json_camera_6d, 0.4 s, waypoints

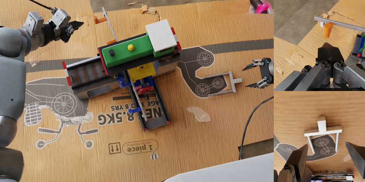R 407 -48 1186, -45 21 87, 12 98 -17, 61. L -191 -235 1104, 57 -36 74, 68 70 -19, 0. Camera 1206, 0 -27 -96
{"right": {"position": [0.407, -0.048, 1.186], "rotation": [0.882, -0.029, 0.470, 0.124, 0.977, -0.173], "gripper": 0.061}, "left": {"position": [-0.191, -0.235, 1.104], "rotation": [0.448, -0.615, -0.648, 0.685, 0.702, -0.193], "gripper": 0.000}}

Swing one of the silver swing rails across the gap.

{"right": {"position": [0.423, -0.052, 1.188], "rotation": [0.879, -0.085, 0.468, 0.175, 0.973, -0.152], "gripper": 0.062}, "left": {"position": [-0.191, -0.234, 1.104], "rotation": [0.448, -0.615, -0.649, 0.685, 0.703, -0.193], "gripper": 0.000}}
